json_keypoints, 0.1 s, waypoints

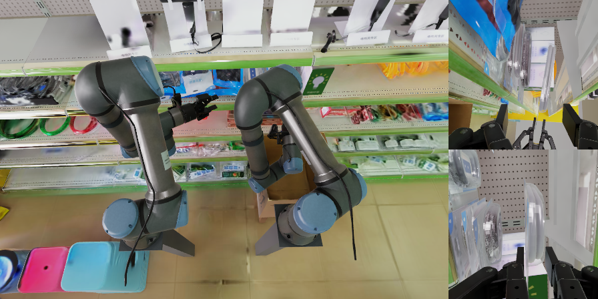R 509 -315 123, 99 -4 13, -13 -4 99, 23. L 517 10 129, 51 -85 -15, 7 -13 99, 58. Camera -154 -33 953, 46 1 -89, -2 -100 -2
{"right": {"points": [390.4, -309.7, 107.5, 512.1, -314.0, 101.3, 506.5, -315.9, 144.4]}, "left": {"points": [456.1, 111.2, 147.7, 520.1, 4.4, 167.9, 514.5, 14.8, 91.0]}}

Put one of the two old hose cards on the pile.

{"right": {"points": [396.0, -320.8, 109.0, 516.2, -326.8, 112.8, 513.8, -327.6, 132.7]}, "left": {"points": [456.1, 110.9, 147.4, 520.0, 4.0, 167.4, 514.3, 14.4, 90.8]}}
